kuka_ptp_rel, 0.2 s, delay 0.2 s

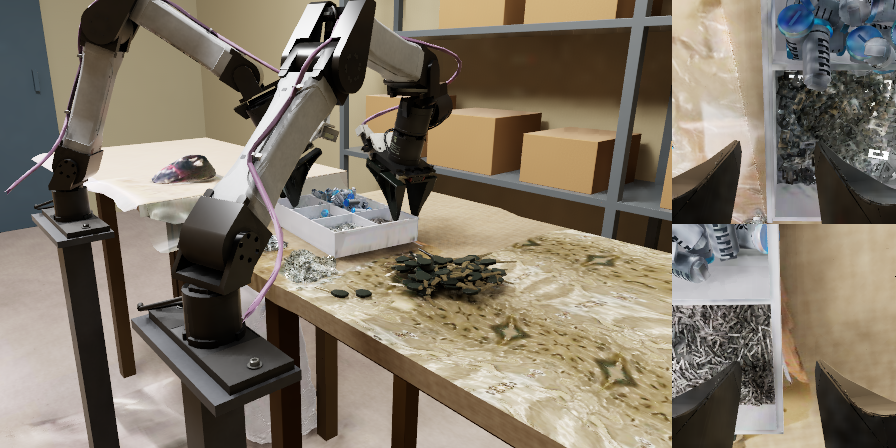R joints 17 137 121 -68 -16 -64, 452 -150 44, 2 29 -96, 99 -14 -2, 40. L joints -37 110 77 -31 -13 -25, 352 65 48, 47 -7 -88, -15 -99 -1, 40. Camera -233 -812 310, 60 75 -29, 78 -62 0

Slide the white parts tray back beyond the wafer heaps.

R: GRIP(39.2)
L: GRIP(39.2)
